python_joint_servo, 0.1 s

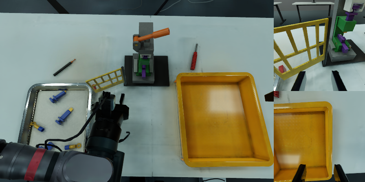R joints -10 -50 -21 -125 -53 109 -72, 249 -394 204, 6 -4 -100, -3 -100 4, 48. L joints -40 38 -94 -106 -57 88 -22, 271 90 98, 93 -11 -35, -11 -99 1, 45. Camera 139 14 612, 29 0 -96, 1 -100 1
right.servo_j([-0.170, -0.867, -0.365, -2.185, -0.924, 1.907, -1.249])
right.gripper.move(0.048)
left.servo_j([-0.700, 0.666, -1.639, -1.849, -0.988, 1.534, -0.383])
left.gripper.move(0.045)

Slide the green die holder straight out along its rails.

left.servo_j([-0.707, 0.642, -1.621, -1.833, -0.960, 1.537, -0.373])
left.gripper.move(0.046)
